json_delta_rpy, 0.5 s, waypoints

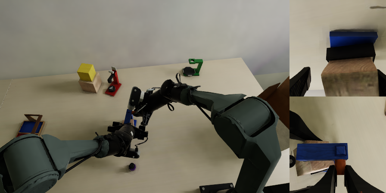R 353 -31 103, 14 55 -82, 97 -24 1, 14. L 313 -1 47, 60 -13 -79, 24 97 2, 79. Camera 4 -34 723, 57 -5 -82, -9 -100 0

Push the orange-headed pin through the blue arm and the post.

{"right": {"position": {"x": -0.1, "y": 0.1, "z": 0.3}, "rotation": {"roll": 0.1, "pitch": 0.3, "yaw": 0.5}, "grip": 0.00}, "left": {"position": {"x": 4.5, "y": 3.0, "z": 1.4}, "rotation": {"roll": -1.0, "pitch": 0.1, "yaw": -1.7}, "grip": 0.66}}
